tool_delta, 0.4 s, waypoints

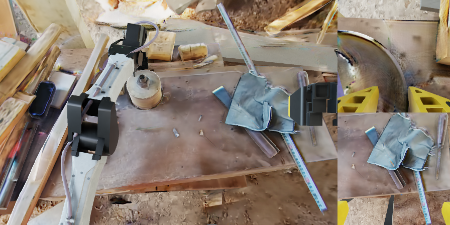R 278 350 166, -3 90 44, 100 2 3, 94. L -136 701 519, -14 82 55, 99 9 12, 29. Camera 645, 0 92 40, 100 0 0

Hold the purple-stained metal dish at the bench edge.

R500500500 L495493506503499501499
